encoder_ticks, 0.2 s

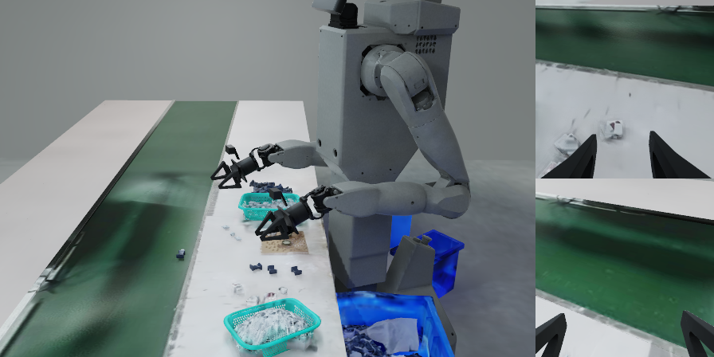R joints 30 -4 -2 126 -5 -26 1, 449 -239 145, 93 3 -36, 3 -100 -1, 89. L joints -30 6 1 -126 -1 30 0, 453 238 149, 92 0 -39, -5 -99 -11, 41. Camera 972 1697 886, -33 -88 -34, -94 35 0
2394,1999,2024,3476,1990,1747,2060,89,1712,2117,2056,609,2036,2393,2049,41

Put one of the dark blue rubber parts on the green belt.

2394,1999,2022,3473,1989,1750,2061,89,1735,2216,2008,601,1947,2482,2068,40
